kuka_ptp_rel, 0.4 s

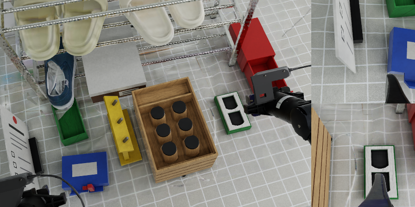R joints 3 76 -61 2 41 0, 354 -270 216, 63 4 -77, 4 -100 -1, 54. L joints 12 53 -39 -16 45 20, 245 312 174, 60 -3 -80, 2 -100 5, 22. Camera 19 79 997, 43 -10 -90, -22 -98 0

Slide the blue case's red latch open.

R: PTP_REL {A1 10.33, A2 4.61, A3 -4.58, A4 -8.15, A5 2.51, A6 14.06}
R: GRIP(53.7)
L: PTP_REL {A1 -18.05, A2 3.01, A3 0.47, A4 13.81, A5 -0.11, A6 -20.18}
L: GRIP(21.8)
